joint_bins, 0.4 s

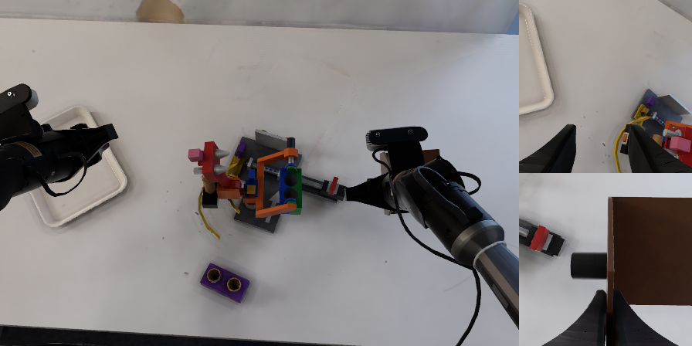R joints 18 85 -56 -13 46 23, 318 -200 153, 39 -3 -92, 10 -99 8, 3. L joints -2 64 -62 -12 54 -20, 303 260 287, 60 -13 -79, 27 -89 36, 37. Camera -1 -14 873, 43 4 -90, 6 -100 -2

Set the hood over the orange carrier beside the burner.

142 130 118 113 112 172 0 112 152 105 113 129 97 94
